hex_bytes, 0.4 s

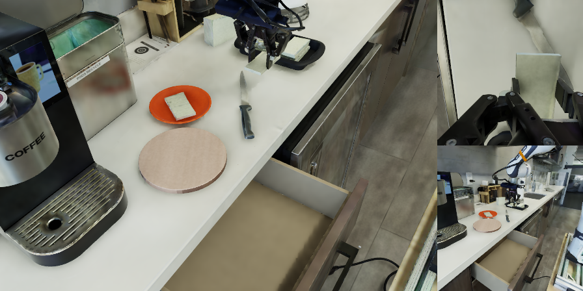R 78 502 831, -2 100 1, -82 -2 57, 45. Camera 790, -3 68 73, 100 5 0

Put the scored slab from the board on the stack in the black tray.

2BB7E07FD7F980C7F8EFE
